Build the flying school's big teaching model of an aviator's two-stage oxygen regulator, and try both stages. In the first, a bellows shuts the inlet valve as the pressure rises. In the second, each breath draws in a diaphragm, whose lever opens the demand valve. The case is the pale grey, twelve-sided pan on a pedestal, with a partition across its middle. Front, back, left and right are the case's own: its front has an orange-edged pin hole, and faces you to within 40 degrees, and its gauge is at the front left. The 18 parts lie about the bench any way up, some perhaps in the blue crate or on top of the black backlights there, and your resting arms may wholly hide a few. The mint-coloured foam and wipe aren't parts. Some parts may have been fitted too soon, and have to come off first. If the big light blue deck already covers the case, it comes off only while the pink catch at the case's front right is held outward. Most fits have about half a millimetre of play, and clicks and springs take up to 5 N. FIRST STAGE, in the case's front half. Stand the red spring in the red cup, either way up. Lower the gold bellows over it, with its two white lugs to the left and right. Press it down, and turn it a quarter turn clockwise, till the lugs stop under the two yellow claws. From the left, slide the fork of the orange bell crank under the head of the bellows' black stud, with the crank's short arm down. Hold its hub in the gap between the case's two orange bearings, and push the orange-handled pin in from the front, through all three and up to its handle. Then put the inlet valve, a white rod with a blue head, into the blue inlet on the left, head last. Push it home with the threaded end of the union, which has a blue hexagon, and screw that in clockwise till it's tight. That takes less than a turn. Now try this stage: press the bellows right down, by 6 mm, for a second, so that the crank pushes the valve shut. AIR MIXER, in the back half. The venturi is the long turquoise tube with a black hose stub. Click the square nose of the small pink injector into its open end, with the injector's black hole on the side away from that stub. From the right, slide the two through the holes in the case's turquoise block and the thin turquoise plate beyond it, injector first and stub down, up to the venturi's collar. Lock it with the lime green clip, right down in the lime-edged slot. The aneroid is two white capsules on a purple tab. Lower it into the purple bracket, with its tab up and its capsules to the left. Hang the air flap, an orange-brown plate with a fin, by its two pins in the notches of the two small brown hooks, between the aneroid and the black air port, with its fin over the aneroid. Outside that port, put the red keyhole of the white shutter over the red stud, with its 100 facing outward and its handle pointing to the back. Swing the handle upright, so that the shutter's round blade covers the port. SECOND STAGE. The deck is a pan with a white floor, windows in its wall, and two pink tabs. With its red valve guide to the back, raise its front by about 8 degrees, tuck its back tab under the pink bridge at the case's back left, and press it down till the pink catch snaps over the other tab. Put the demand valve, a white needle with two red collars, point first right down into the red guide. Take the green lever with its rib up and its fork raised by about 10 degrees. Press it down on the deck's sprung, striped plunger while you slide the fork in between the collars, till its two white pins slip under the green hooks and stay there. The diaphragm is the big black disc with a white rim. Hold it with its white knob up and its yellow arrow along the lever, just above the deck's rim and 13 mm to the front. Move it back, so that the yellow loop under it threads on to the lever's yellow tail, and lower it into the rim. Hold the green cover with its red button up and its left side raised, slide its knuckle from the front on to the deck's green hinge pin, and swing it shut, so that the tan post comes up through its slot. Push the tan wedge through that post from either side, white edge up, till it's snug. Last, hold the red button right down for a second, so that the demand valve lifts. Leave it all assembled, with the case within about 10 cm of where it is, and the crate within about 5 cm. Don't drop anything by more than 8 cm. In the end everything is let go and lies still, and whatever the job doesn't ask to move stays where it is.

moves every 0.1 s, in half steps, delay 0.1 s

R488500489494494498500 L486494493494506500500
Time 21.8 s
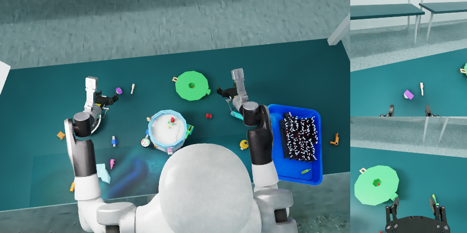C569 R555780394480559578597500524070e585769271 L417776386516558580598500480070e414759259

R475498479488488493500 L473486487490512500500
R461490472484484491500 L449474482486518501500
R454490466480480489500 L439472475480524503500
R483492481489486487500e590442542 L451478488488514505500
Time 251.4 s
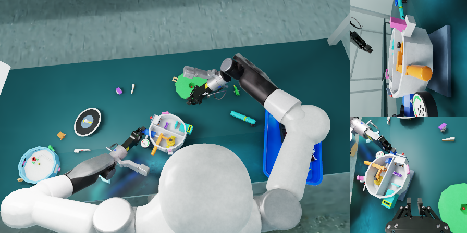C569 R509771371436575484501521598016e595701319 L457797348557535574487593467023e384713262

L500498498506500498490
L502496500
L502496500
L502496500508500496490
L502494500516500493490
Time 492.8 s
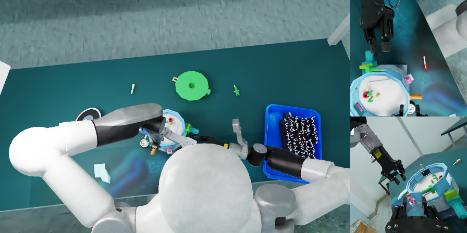C569 R515770325403499525520557580034e632722275 L478767322508600498461502408028e408670292

L478482463494506464500
L474490459494506464500
L468496454498506464500
L460508454499504470500
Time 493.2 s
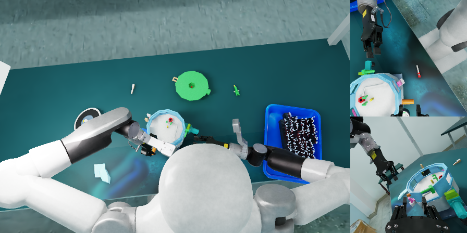C569 R515770325403499525520557580034e632722275 L473764314534594493456510411030e391679274

L452518456497504474500
L456520460497502478500
L457532468495498486500e482562423
L459544472492498490500e491548445
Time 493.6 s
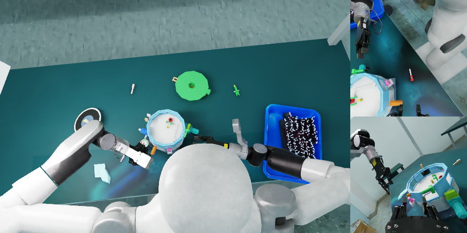C569 R515770325403499525520557580034e632722275 L464768306549587491455516412030e382692254

L457552474490498490500
L473532483492498494500
L490542490490496492500
L502560494487496487500
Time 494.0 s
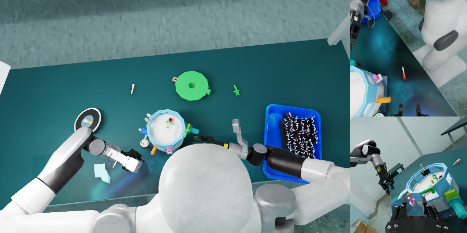C569 R515770325403499525520557580034e632722275 L457777302555583487457515411030e381698248

L500572492481494487500
L500544492488498493500
L516540495488496493500e505516532
L536548504487492487500e510524551
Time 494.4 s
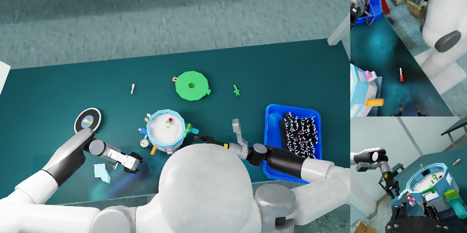C569 R515770325403499525520557580034e632722275 L458788302562577482461510408030e382698256

L544560498485490485500
L526538495490494492500
L528532495490496492500
L540532502491492488500
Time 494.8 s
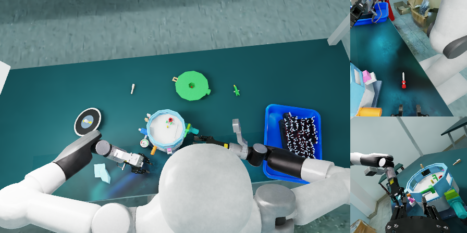C569 R515770325403499525520557580034e632722275 L465797303569570480467506406030e384702265

L538534496490494490500
L530528495490494492500
L522520497494496494500e507524512
L516518497496496496500e506522506
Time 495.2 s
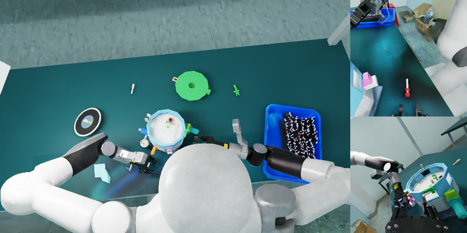C569 R515770325403499525520557580034e632722275 L472803303575563480472502404030e387706272

L516514501496496496500
L514510501
L512508501498498498500
L512508503
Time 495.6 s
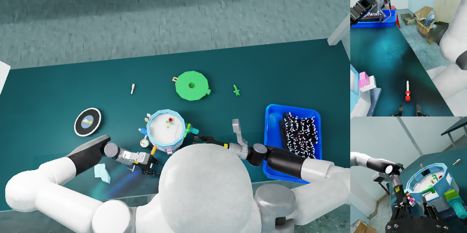C569 R515770325403499525520557580034e632722275 L475806302577561480475501403030e388709274

L512508503498498496500
L514508503
L508506500
L504500502
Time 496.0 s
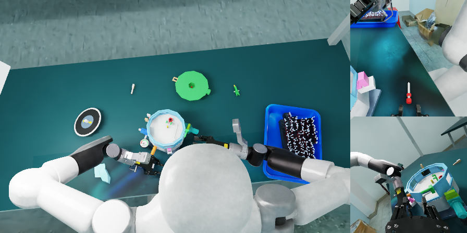C569 R515770325403499525520557580034e632722275 L477808302578560480476500403030e389711276

L502498502
L502496502
L502496502
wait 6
L508510498498500498500
L514518497
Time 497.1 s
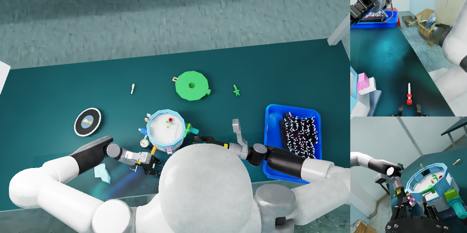C569 R515770325403499525520557580034e632722275 L478808303578559481476500403030e389711277

L510516496
L510514496500500498500
L512514497
L512512495
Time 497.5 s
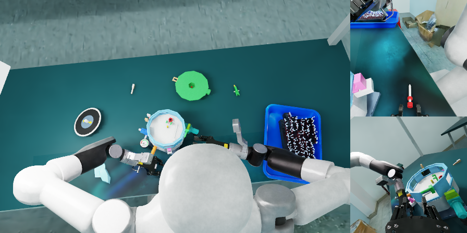C569 R515770325403499525520557580034e632722275 L480810302579558481476500403030e390713278

L506508496
L506510498
L510510498
L512510497
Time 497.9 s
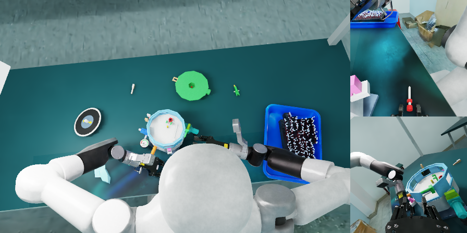C569 R515770325403499525520557580034e632722275 L482812302579558480476500403030e391714280

L508508496
L504506498500500500470
L500504500500500500470
L500502500500500500483
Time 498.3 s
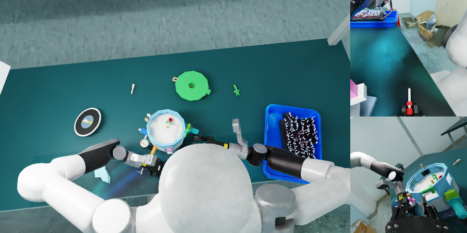C569 R515770325403499525520557580034e632722275 L484813301579558480476500403015e392715280

L500502500500500500489
L500502500500500500489
L500502500500500500489
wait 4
L500478500
L500454500
L500426504504504500490
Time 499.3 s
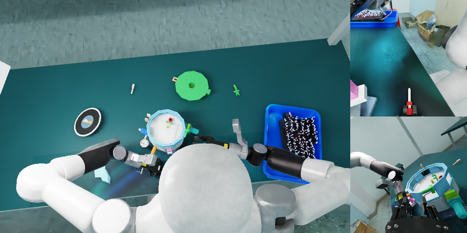C569 R515770325403499525520557580034e632722275 L483810301579558480476499403012e391714279

L502412510508508502490
L503396518518514507490
L503386522526520509490
L505378526530524511490e484464467
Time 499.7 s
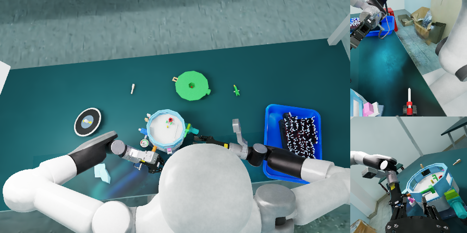C569 R515770325403499525520557580034e632722275 L483793302575563478468505405012e387705274

L505378526530524511490e489470475
L505384528530524509490
L503394530530526511490
L504408534529526513490
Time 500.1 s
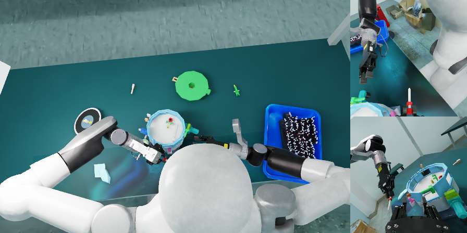C569 R515770325403499525520557580034e632722275 L484770307565573479451519415012e386698271

L506420536529526513490
L506436538529526513490
L506446542529526513490
L506458544529526513490
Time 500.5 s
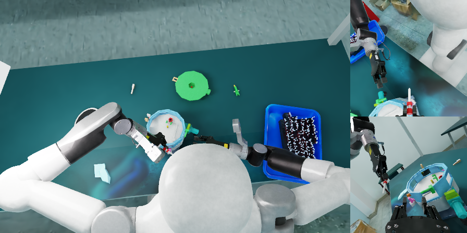C569 R515770325403499525520557580034e632722275 L484755315553583484434529431012e389691276

L506466548529526513490
L506476550527526513490
L506484552527524513490
L506492550527524515490
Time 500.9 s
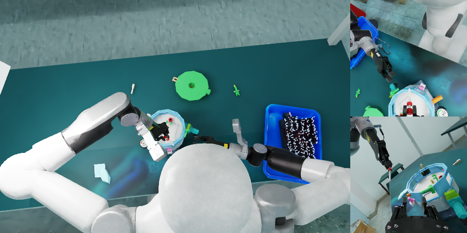C569 R515770325403499525520557580034e632722275 L485749325543590493420534451012e394685283

L508496550525526515490e535458530
L508500550525526513490e533458526
L502502550527524515490
L504504544527524515490
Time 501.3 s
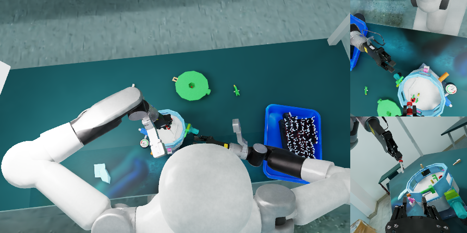C569 R515770325403499525520557580034e632722275 L486749336533594505409533474012e400679289

L506506542525526513490
L504510536525526513490
L502512534525524513490e520482511
L505516526525524513490e518482509
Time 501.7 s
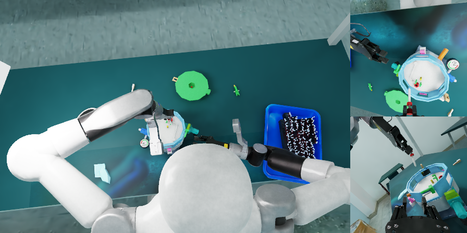C569 R515770325403499525520557580034e632722275 L487750346526595519404527497012e404677293

L503516526525524515490
L503520518523526515490
L503522516525526515490
L501528514525524515490
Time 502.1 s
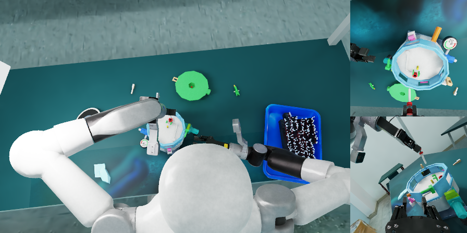C569 R515770325403499525520557580034e632722275 L488753352521592532403516516012e406676294

L503532512523524513490
L502540506516518509490
L500544500508512506490
L500540498506508506490
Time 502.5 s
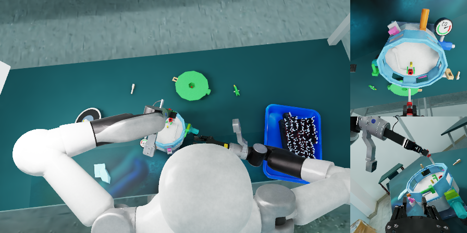C569 R515770325403499525520557580034e632722275 L488760356519587545406503534012e407679296

L500526498504504504490e500522508
L500522496e498520506
L500520498
L500518498
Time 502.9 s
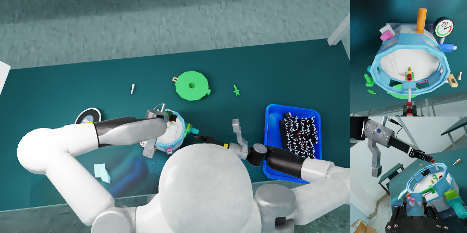C569 R515770325403499525520557580034e632722275 L488765356518586547407500537012e407682298

L500516498
L498516498
L498516500
L498516498
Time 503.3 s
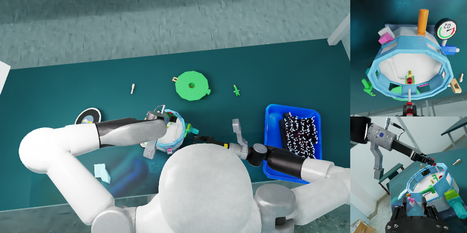C569 R515770325403499525520557580034e632722275 L489768356518586547407500537012e408684299

L498508498
hold
hold
hold
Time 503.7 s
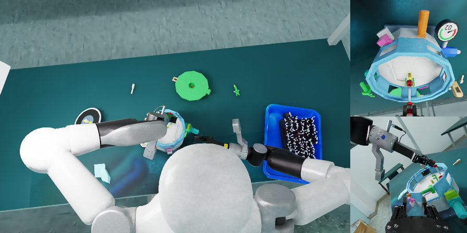C569 R515770325403499525520557580034e632722275 L488770356518586547407500537012e408685299

L500506498498500500490
L500514498496500502490
L498512498
L500512498
L498514500
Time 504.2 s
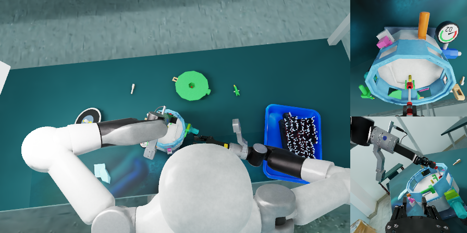C569 R515770325403499525520557580034e632722275 L488772355518587546407500537012e408685300

L500512500
L500512500
L500514500
L500514500
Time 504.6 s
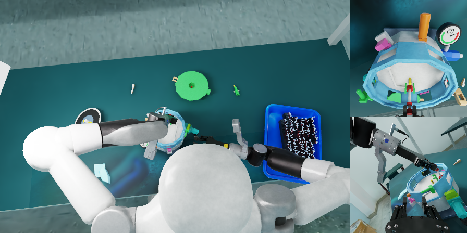C569 R515770325403499525520557580034e632722275 L488774355518587545407500537012e409686300

L500512500
L500514500
L500512500
L500512500
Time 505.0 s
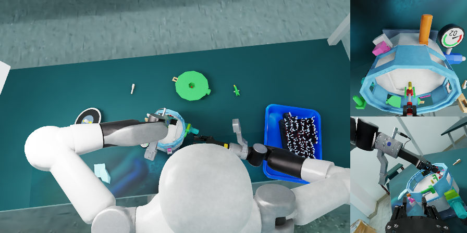C569 R515770325403499525520557580034e632722275 L488777355518587545407500537012e409687301

L498514500
L498512500
L500512500
L500512500
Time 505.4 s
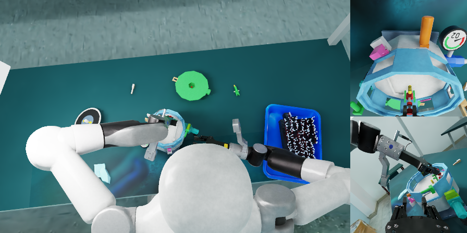C569 R515770325403499525520557580034e632722275 L488779355518587545407500537012e409688301

L500510500
L500508500
L500510500
L500510500
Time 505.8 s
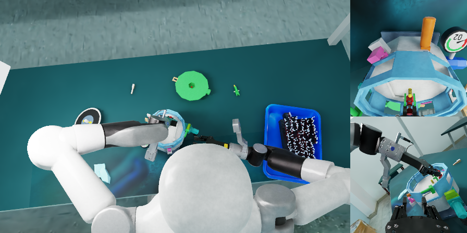C569 R515770325403499525520557580034e632722275 L488781355518587545407500537012e410689302

L500510500
L500500500
hold
L500500500
L500500500
L500500500500500500514
L500500500500500500510
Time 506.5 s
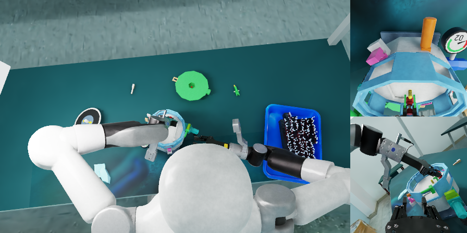C569 R515770325403499525520557580034e632722275 L488781355518587545407500537013e410690302

L500500500500500500507
L498500500
hold
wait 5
R515506521498506492486 L500484496
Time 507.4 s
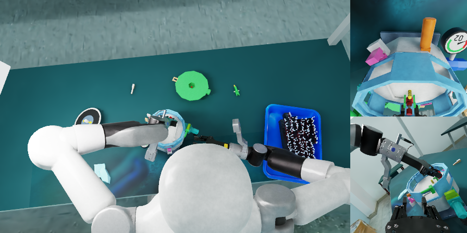C569 R515770325403499525520557580034e632722275 L488781355518587545407500537021e410689302

R528514539495510484486 L498468492
R540514554495512480491 L496456494
R543514558495512480500 L496452494
R530506539497510486500 L498464496
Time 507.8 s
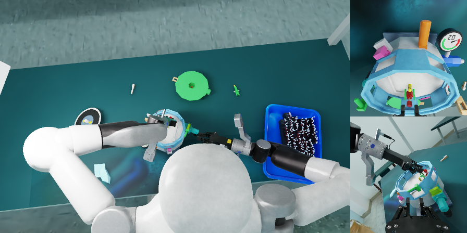C569 R520773332405511531531558576021e634719274 L488776353518588545407500537021e408687300

R532508542497510484500 L502470500
R538514550495510480500 L502470500
R540510554497512480500 L500468502
R542512554495512480500 L500482502
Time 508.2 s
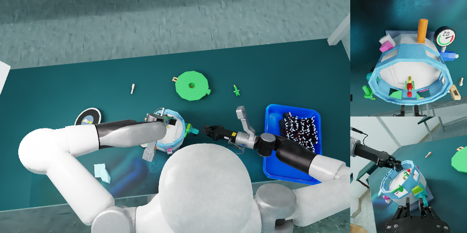C569 R527777341410525537544555571021e635715273 L488769353518588545407500537021e407684298

R543514556495512480500 L500494502
R539512556497512480500
R540512554495512480500
R543512558495514480500
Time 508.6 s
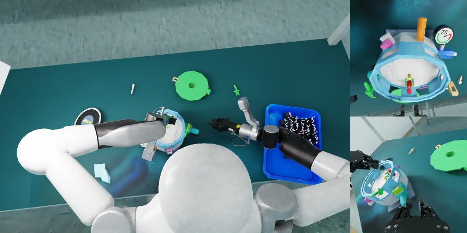C569 R535780352419540542558551564021e635714273 L487768353518587545407500537021e407683298

R538510554497512482500
R536510552495510480500
R539514558493512478500
R536508554497512482500
